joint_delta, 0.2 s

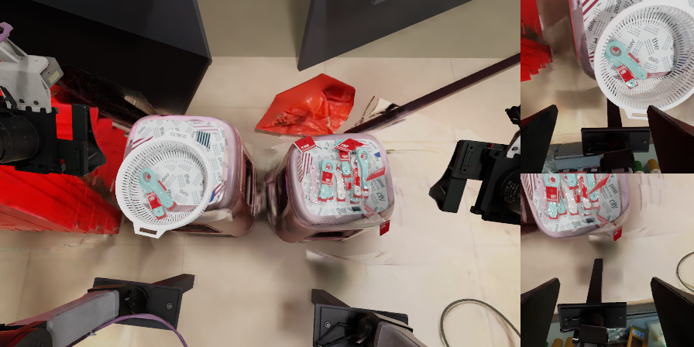R joints -11 86 111 -87 -4 -9, 278 -327 375, 49 -2 -87, -3 -100 1, 87. L joints 10 85 109 -87 6 10, 277 317 368, 47 -2 -88, -3 -100 1, 87. Camera 156 -13 806, 27 3 -96, 11 -99 0

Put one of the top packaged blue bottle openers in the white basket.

R499496478519492499493 L502489492504498497500
